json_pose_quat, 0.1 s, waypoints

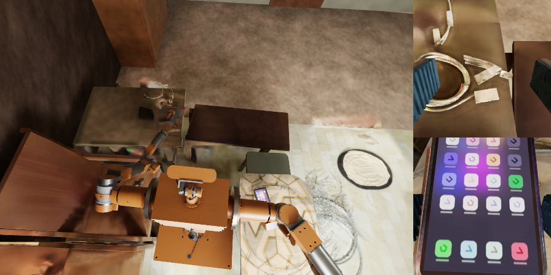R 89 -415 87, 59 22 -77, 33 -94 -1, 83. L 754 242 89, 73 3 -68, 2 -100 -1, 71. Camera -146 -50 1362, 46 3 -89, 11 -99 2
{"right": {"position": [0.089, -0.415, 0.087], "rotation": [0.062, -0.929, -0.156, -0.330], "gripper": 0.083}, "left": {"position": [0.754, 0.242, 0.089], "rotation": [0.011, -0.917, -0.007, -0.400], "gripper": 0.071}}

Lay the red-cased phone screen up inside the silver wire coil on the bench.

{"right": {"position": [0.015, -0.463, 0.058], "rotation": [0.041, -0.946, -0.108, -0.303], "gripper": 0.042}, "left": {"position": [0.778, 0.251, 0.074], "rotation": [0.019, -0.913, -0.050, -0.405]}}
